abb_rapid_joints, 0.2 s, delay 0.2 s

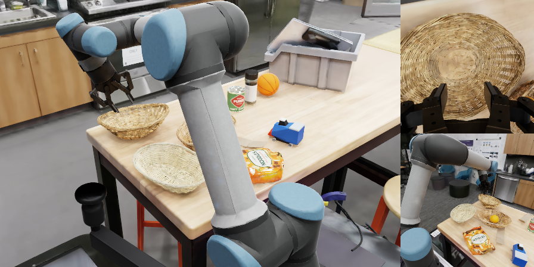R joints -185 -62 76 -97 -114 18, 650 -28 122, -16 -39 -91, -34 -84 42, 45. Camera -331 629 701, 60 -61 -51, -71 -70 0
MoveAbsJ [-185.5,-61.9,75.9,-96.6,-113.9,18.2], vmax, fine, tool0;
g_MoveTo 44.7;

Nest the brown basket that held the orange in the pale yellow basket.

MoveAbsJ [-173.5,-48.9,57.7,-82.4,-122.5,28.9], vmax, fine, tool0;
g_MoveTo 44.5;
